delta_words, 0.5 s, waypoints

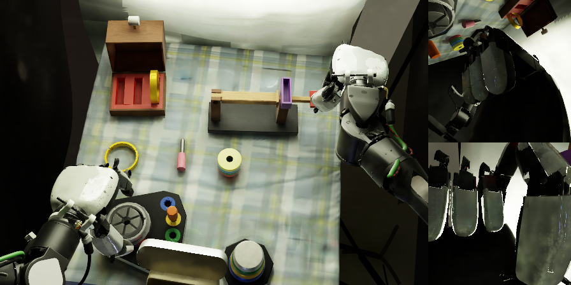R 195 906 532, -63 67 39, -52 0 -85, 0, tips 43 83 63, 45 58 67, 27 75 4, 41 71 -10, 53 70 -27. L -150 921 302, 55 84 2, -1 -2 100, 77, tips 14 -123 84, 15 -21 86, 19 -74 17, 37 -73 8, 51 -74 -6. Camera 1016, 0 90 43, 100 0 0

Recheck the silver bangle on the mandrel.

R right 0 tipaway 0t500501500i500501500 L left 6 down 10 away 5 ccw 2 tipright 1 open 6t500500500i500499500
